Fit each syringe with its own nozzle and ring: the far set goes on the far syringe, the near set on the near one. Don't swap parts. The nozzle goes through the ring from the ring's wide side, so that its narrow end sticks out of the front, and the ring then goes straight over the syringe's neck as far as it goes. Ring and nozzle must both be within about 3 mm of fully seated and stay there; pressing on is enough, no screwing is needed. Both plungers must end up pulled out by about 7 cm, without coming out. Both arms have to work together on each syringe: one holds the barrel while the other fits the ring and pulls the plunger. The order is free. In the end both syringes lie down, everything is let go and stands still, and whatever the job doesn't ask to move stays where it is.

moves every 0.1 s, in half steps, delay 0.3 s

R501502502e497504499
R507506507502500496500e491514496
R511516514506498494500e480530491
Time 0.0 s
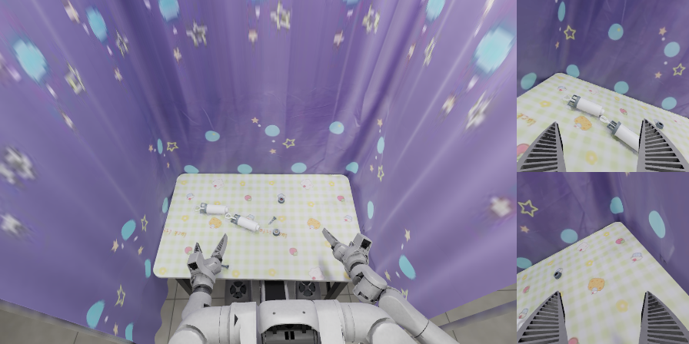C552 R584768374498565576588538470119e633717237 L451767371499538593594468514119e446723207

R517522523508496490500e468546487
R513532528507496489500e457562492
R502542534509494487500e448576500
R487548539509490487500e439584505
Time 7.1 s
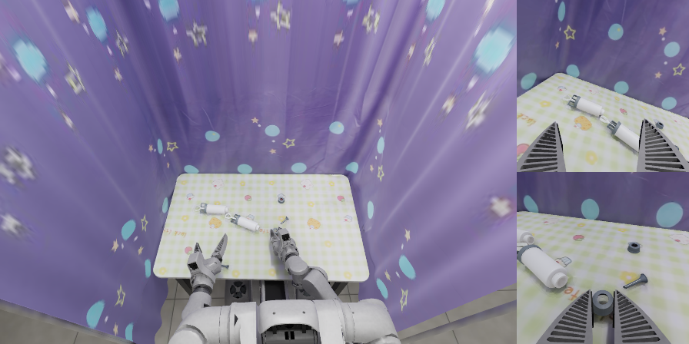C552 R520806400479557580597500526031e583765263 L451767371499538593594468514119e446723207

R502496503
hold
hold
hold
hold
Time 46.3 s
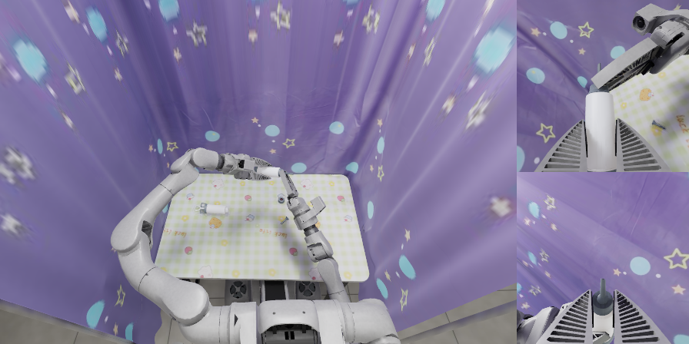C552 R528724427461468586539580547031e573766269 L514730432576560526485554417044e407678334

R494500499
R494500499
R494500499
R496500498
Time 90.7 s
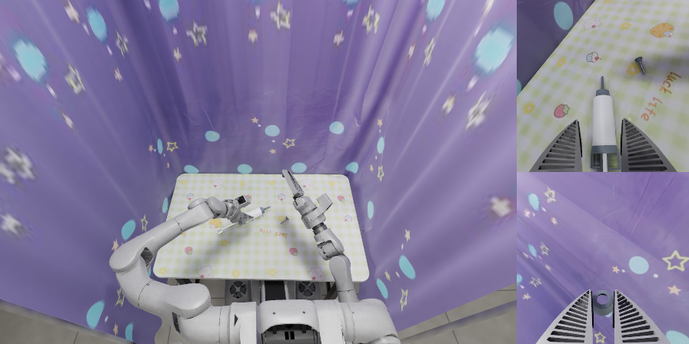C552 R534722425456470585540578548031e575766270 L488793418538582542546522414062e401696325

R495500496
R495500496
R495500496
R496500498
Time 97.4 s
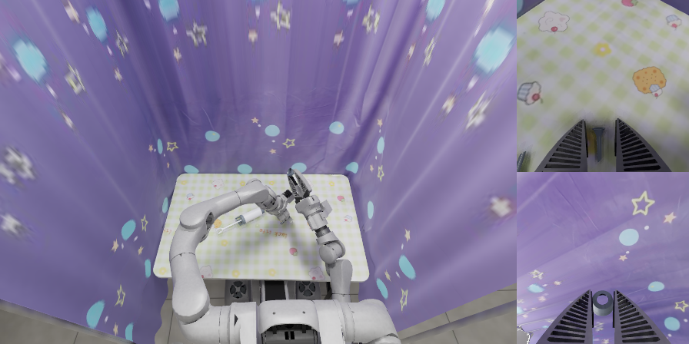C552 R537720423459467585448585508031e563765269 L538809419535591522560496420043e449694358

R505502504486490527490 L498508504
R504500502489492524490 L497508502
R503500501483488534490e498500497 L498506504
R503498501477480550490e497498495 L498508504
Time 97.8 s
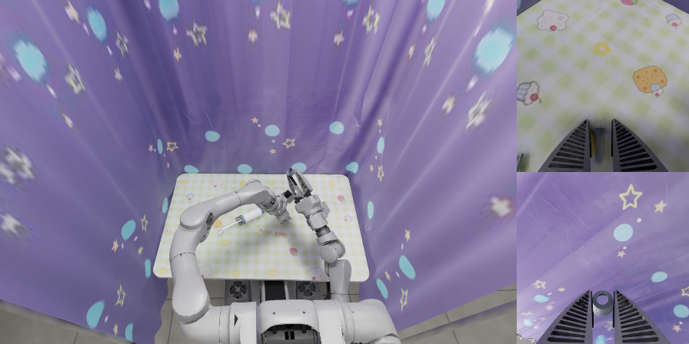C552 R537720423458467585435576498031e561765269 L538810419536591522560496420032e449694358

R500502500483484537490 L498506504
R498500501492494514490 L498504501
L499504503
R499496498 L499502503
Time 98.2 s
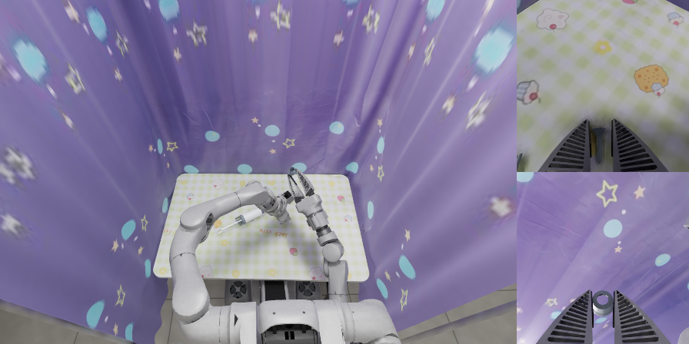C552 R538720424459466585419555482031e560764268 L538811419536591522560496420032e449695358

R498496497 L498502504
R498496497 L498502504
hold
hold
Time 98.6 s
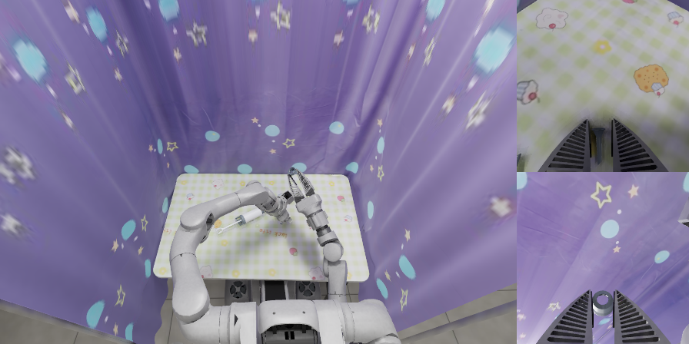C552 R538721424459467585417552480031e559764268 L538811419536591522560496420032e449695358

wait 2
L498500501500500500492
L498500501500500500492
hold
L498502501
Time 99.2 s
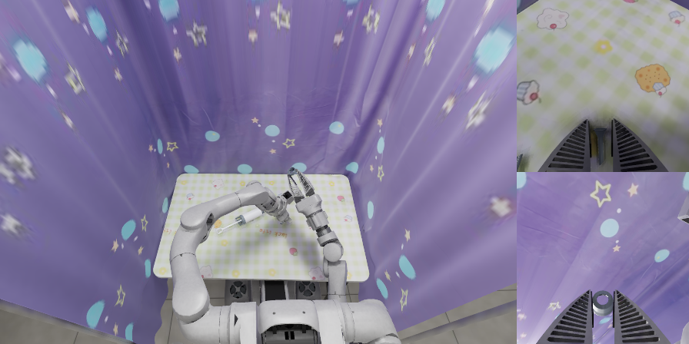C552 R538720424459467585417552480031e559764268 L538812419535591523560497420030e449695358

L498502501500500500490
L500500500500500500490
L500500500500500500495
hold
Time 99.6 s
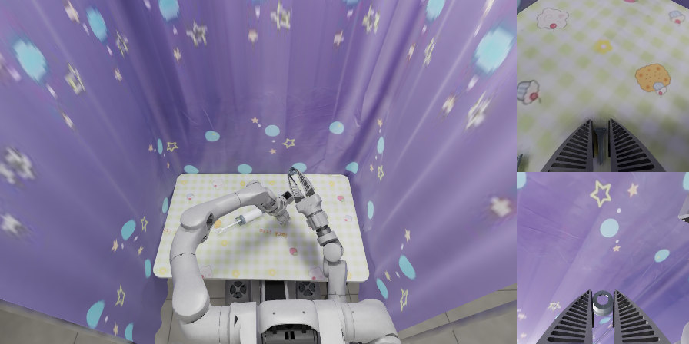C552 R538720424459467585417552480031e559764268 L538812419535591523560497420021e449695358

hold
L500498500500500500506
hold
L500486500
L500474500
L502458499
L499448498
L499464498
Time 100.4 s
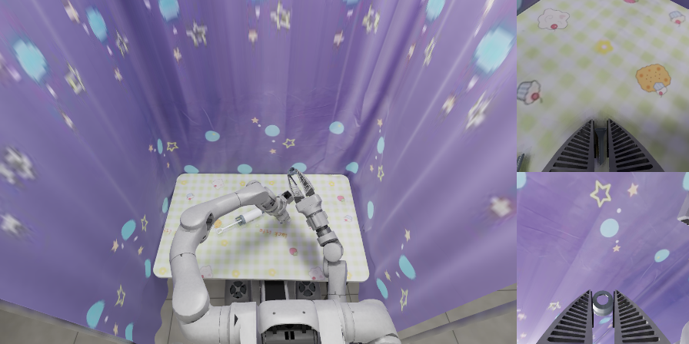C552 R538720424459467585417552480031e559764268 L538811419535591523560497420018e449695358

L499484498
L501496497
L501496497
L502498496
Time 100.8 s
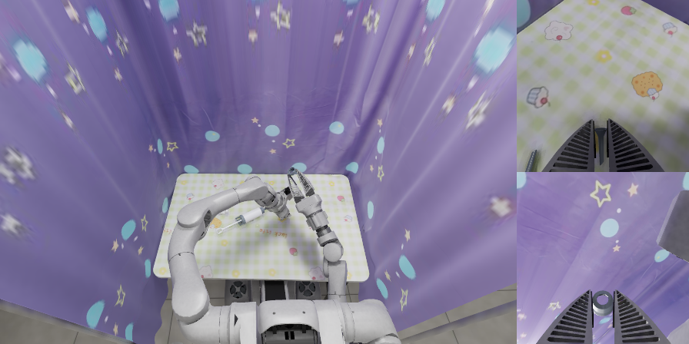C552 R538720424459467585417552480031e559764268 L537804420535591523560497420018e447691358

L502498496
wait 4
L500480504504502491500
L502458511507502481500
L496442524512504471500
L493438526515506467500
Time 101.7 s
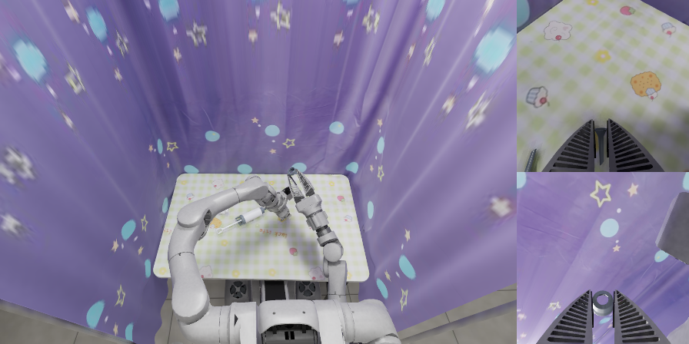C552 R538720424459467585417552480031e559764268 L538802419536590523560496420018e446691357

L486434527515506464500
L484432527516504462500
L476430527516504462500e418528445
L475428525517504463500
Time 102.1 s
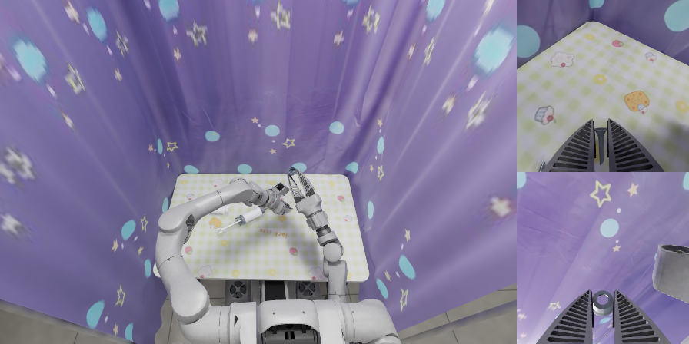C552 R538720424459467585417552480031e559764268 L539790423555579528555491417018e431691352

L472432520515502464500
L474426519514502463500
L469418519515502464500
L468418520517500463500
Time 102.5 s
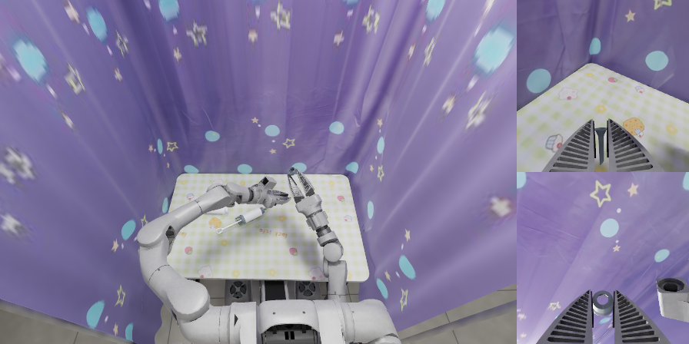C552 R538720424459467585417552480031e559764268 L536774428574558534549487414018e416695343

L467416518517498463500e472536459
L468418513514498463500e479540463
L469430503513496464500
L469424503513496464500
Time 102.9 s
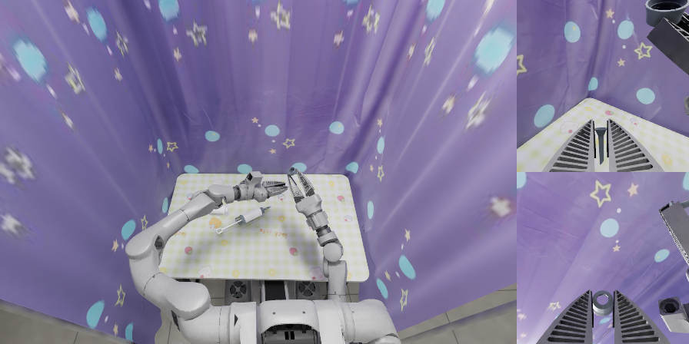C552 R538720424459467585417552480031e559764268 L532755432587531538544485411018e409699335

L472418501514494463500
L474418500513494461500
L480422491512494462500
L484426489512492462500
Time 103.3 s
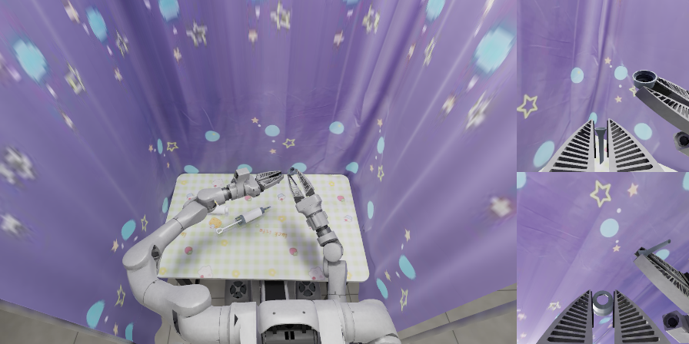C552 R538720424459467585417552480031e559764268 L527736434591504542542483411018e406705329

L491430482512492462500e512560481
L496436479511490460500e518568484
L506456472507490462500
L510456470509490461500
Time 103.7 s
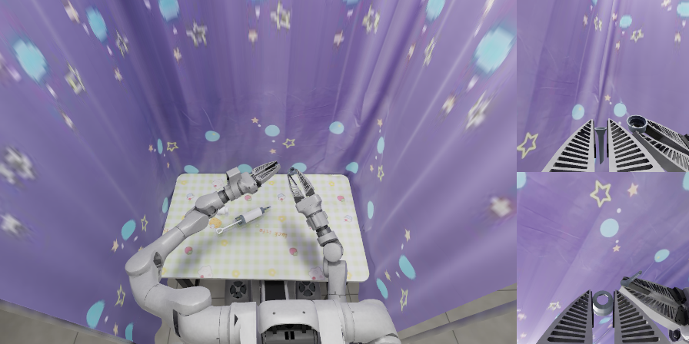C552 R538720424459467585417552480031e559764268 L522718434585475546542480411018e407713327

L515460467511490460500
L523472465509490461500
L524490473506494472500
L519504481504496483500e542546495
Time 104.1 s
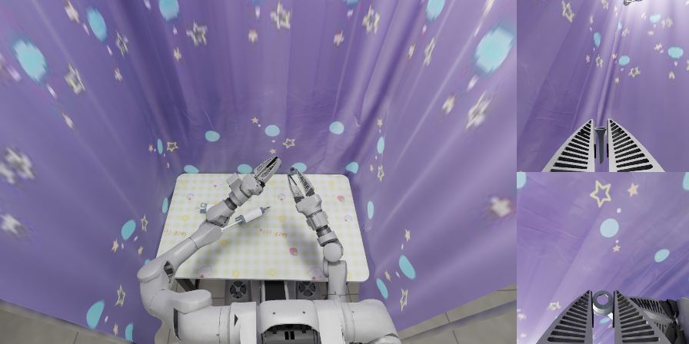C552 R538720424459467585417552480031e559764268 L523707430572450549542475413018e413725325

L513508487502498492500e529532494
L511508488503498493500
L511506488503498493500
L513504487503498493500
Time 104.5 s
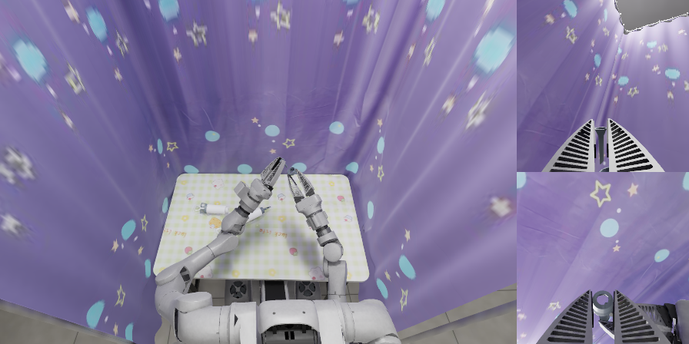C552 R538720424459467585417552480031e559764268 L526704426560437550541471414018e423736326

L513506487
L508504490
L505502492
L503502493
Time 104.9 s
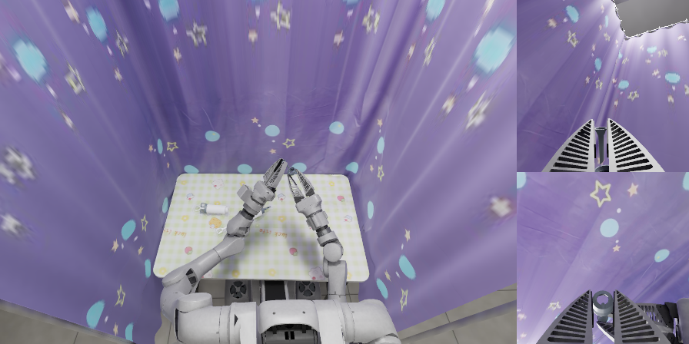C552 R538720424459467585417552480031e559764268 L528705425556434550541469414018e427740325

L503502493
L503502493
L501502494
hold
hold
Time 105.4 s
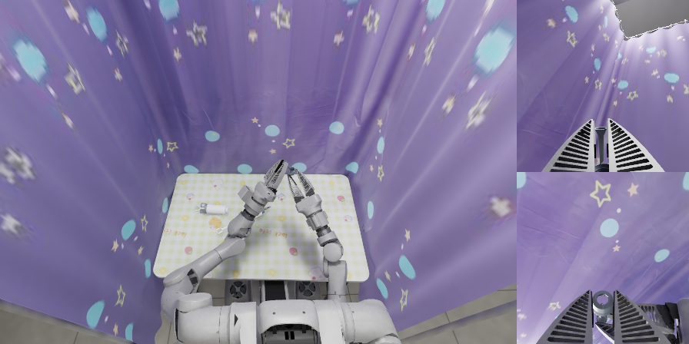C552 R538720424459467585417552480031e559764268 L529705424556434550541470414018e428741325

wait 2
L502504499502500496500
L502508499503498493500
L507518503501498494500
L511524503
L508518505
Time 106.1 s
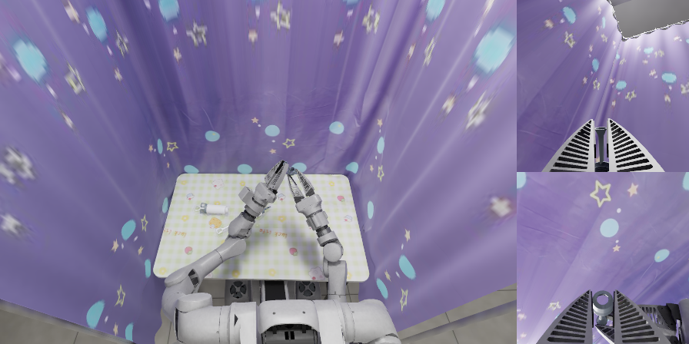C552 R538720424459467585417552480031e559764268 L529706423555433549541471414018e429742325

L507514503
L505514504
L507514503
L504512502
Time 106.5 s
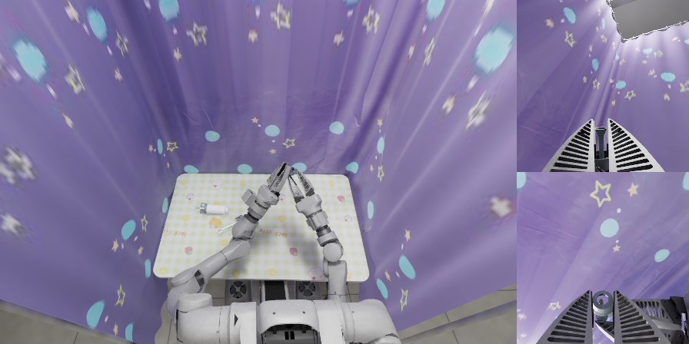C552 R538720424459467585417552480031e559764268 L531709423554431549541471413018e433744326

L504512502
L502512503
L502510503
L500506504
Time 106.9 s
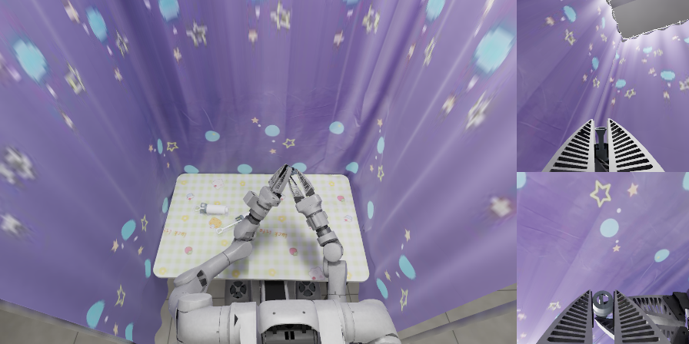C552 R538720424459467585417552480031e559764268 L533712423554431549541471414018e436745326

L500506504
L498504504497500499523
L498502504497500499523
L496502505499500498514
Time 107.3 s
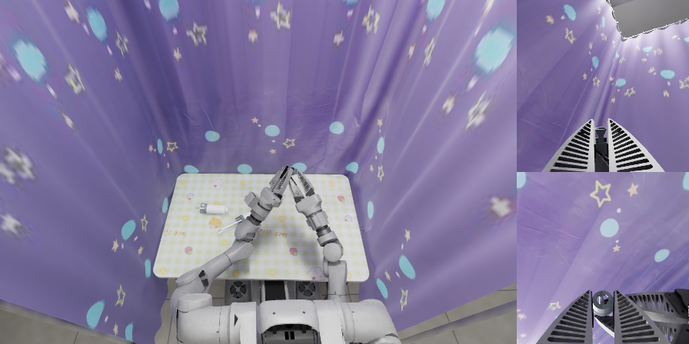C552 R538720424459467585417552480031e559764268 L534713423554431549541471413018e437746326

L499504506
L499502503
L498498501
hold
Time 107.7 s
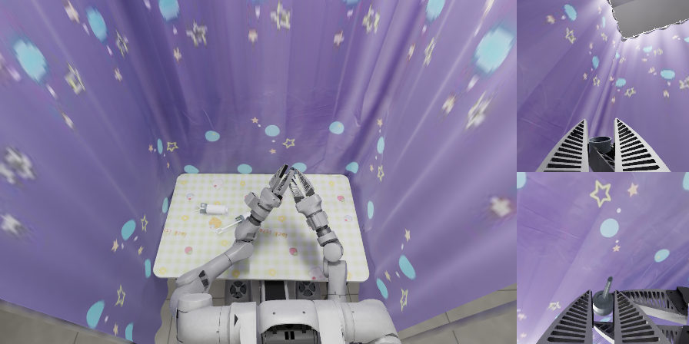C552 R538720424459467585417552480031e559764268 L534714423554431549541471414039e437746326

hold
hold
hold
hold
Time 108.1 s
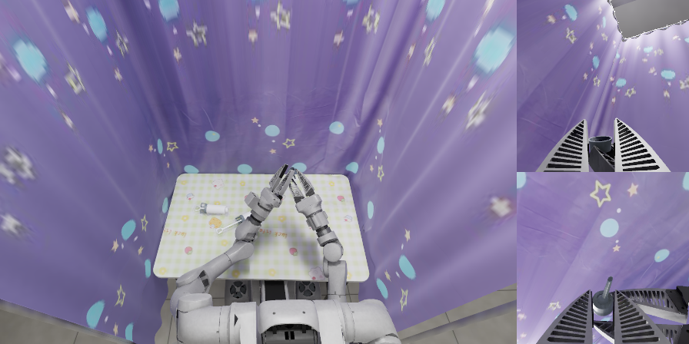C552 R538720424459467585417552480031e559764268 L534713423554431549541470414039e436745326

L487506499501504509500
L476512496501508516500
L464522499502512529500
L460532499502514537500
L455538507504514540500
L459540509504514540500
L458544517502512541500
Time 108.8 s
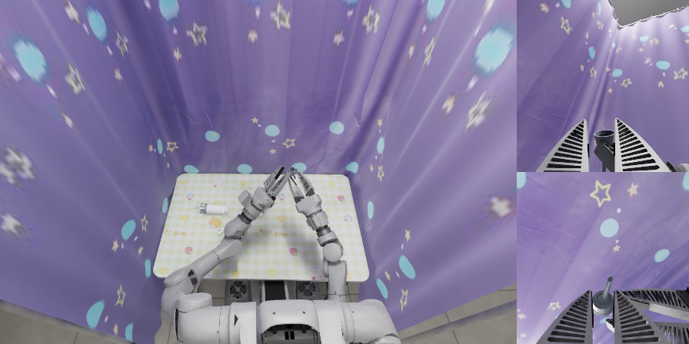C552 R538720424459467585417552480031e559764268 L529717423566440545539476411039e426740325

L459548521502510541500
L461554520503508543540
L463556521503508543540
L462556522500508542524e481456507
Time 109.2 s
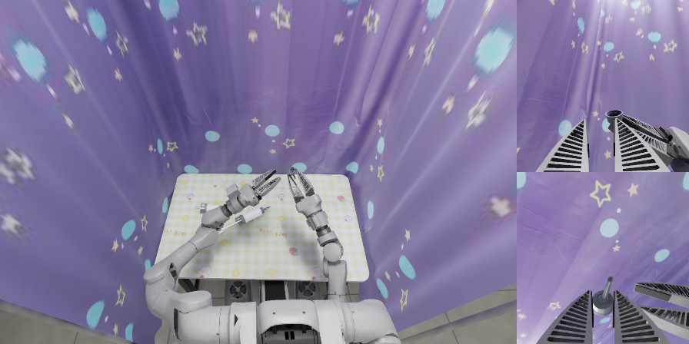C552 R538720424459467585417552480031e559764268 L521726424584460537535487407039e414727326

L459558525500506542505e486460508
L458562524500506542500
L458562524502504541500
L474532519503502527500
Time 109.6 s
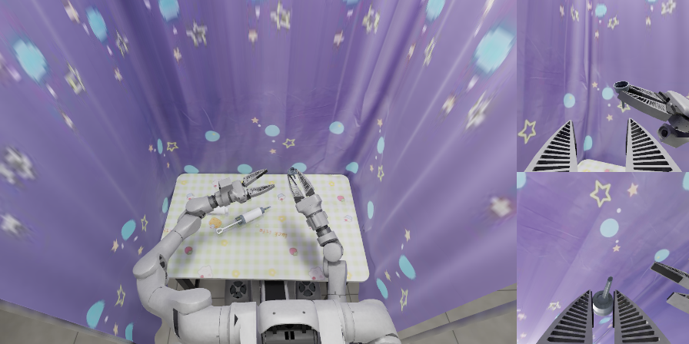C552 R538720424459467585417552480031e559764268 L514737428594485532532498405079e409717327

L473534517502502525500
L463552516501504535500
L469538515502502525500
L468532517502500525500
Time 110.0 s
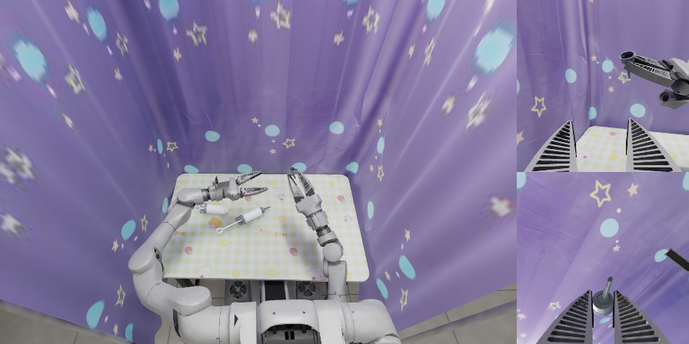C552 R538720424459467585417552480031e559764268 L507747432595507529529505404080e408711329

L460554516501502535500
L466534514503502527500
L464532513502502525500
L454550513500502533500
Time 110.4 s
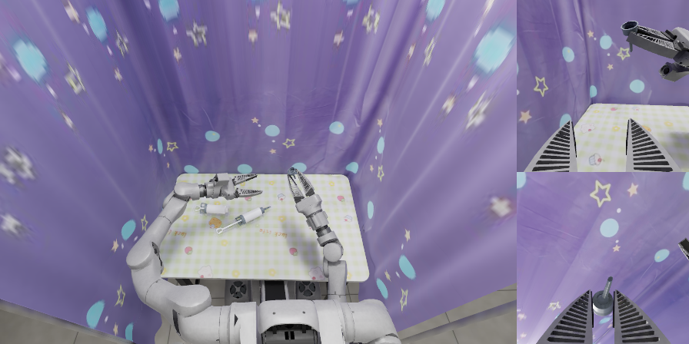C552 R538720424459467585417552480031e559764268 L501757434593526528526511404080e408706331

L462534512503500527500
L460530511503500527500
L449546509501502532500
L459532509500502526500
